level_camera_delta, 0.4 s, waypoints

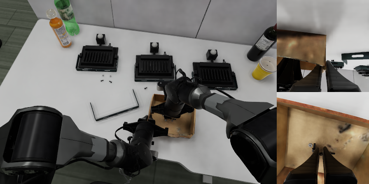R 116 682 248, 0 100 1, 100 -1 3, 6. L 36 655 225, 18 68 71, -98 8 17, 6. Camera 705, 0 89 45, 100 0 0

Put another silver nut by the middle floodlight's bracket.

R503465496499502499494 L499500500500499499496
